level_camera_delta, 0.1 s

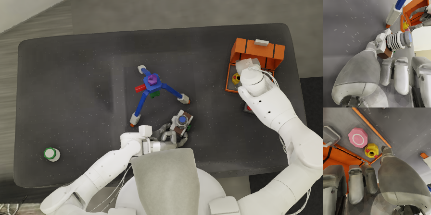R 321 1484 500, 13 99 -3, -19 0 -98, 66, tips -56 -59 199, -53 -136 198, -23 -77 97, -4 -81 91, 15 -88 82. L 58 1510 292, 49 31 82, 86 -2 -51, 59, tips -51 64 200, -50 137 199, -21 75 100, -1 76 94, 18 83 84. Camera 1538, 0 97 24, 100 0 0

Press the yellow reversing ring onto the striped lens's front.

R501507500500501500502i500500500 L500500500500500500484t500500500i500499500m500500500r500500500
